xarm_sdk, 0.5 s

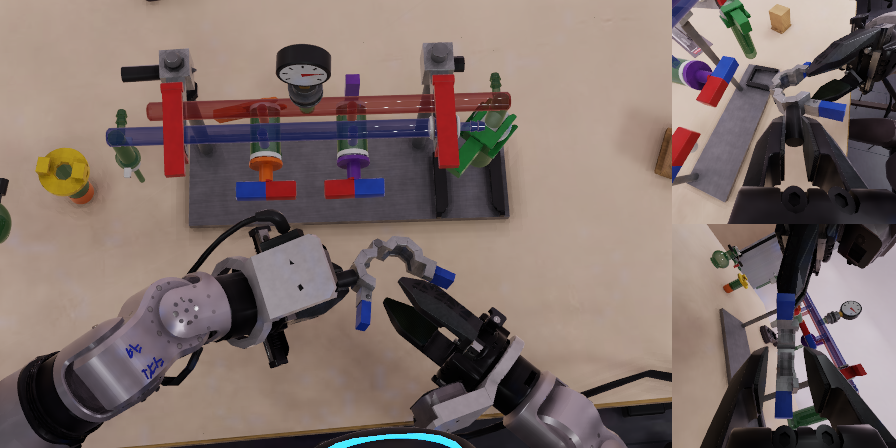R 238 -39 153, 67 74 6, 27 -32 91, 34. L 252 19 172, 26 -74 -62, -96 -26 -10, 15. Camera 82 29 927, 28 -2 -96, -6 -100 0
right.set_servo_cartesian([238.2, -39.3, 152.8, 86.5, -24.3, 139.1])
right.set_gripper_position(357)
left.set_servo_cartesian([251.7, 19.3, 172.5, -171.1, -50.8, -81.8])
left.set_gripper_position(155)

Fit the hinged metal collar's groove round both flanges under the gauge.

right.set_servo_cartesian([224.5, -52.8, 153.7, 86.2, -24.4, 139.4])
right.set_gripper_position(365)
left.set_servo_cartesian([251.7, 19.2, 172.5, -171.0, -50.8, -81.9])
left.set_gripper_position(0)
